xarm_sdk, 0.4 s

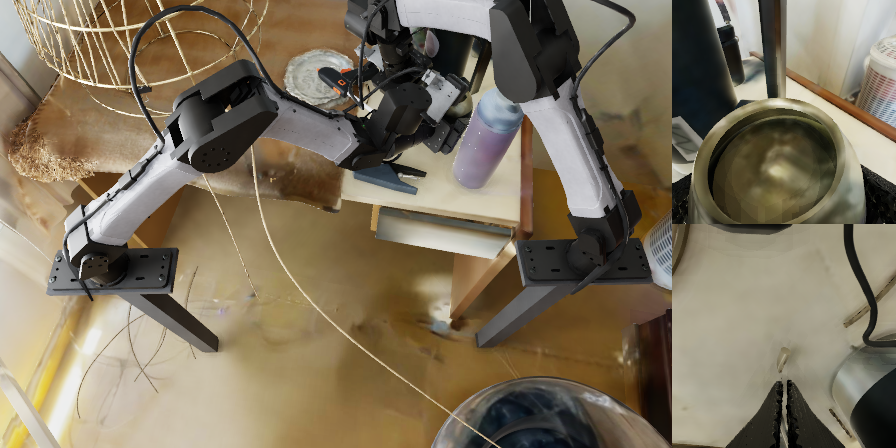R 362 -134 15, 9 -25 -96, 61 -75 25, 6. L 293 -208 59, 60 -74 -30, -78 -63 -1, 78. Camera -280 5 748, 44 1 -90, -1 -100 -2
right.set_servo_cartesian([361.9, -133.6, 14.8, 165.5, 5.1, 38.0])
right.set_gripper_position(53)
left.set_servo_cartesian([293.5, -207.8, 59.1, -177.3, -72.4, -53.7])
left.set_gripper_position(706)

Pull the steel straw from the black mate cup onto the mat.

right.set_servo_cartesian([371.2, -123.2, 26.9, 166.1, 0.3, 37.9])
right.set_gripper_position(0)
left.set_servo_cartesian([294.7, -208.1, 87.7, -177.5, -73.4, -53.1])
left.set_gripper_position(454)
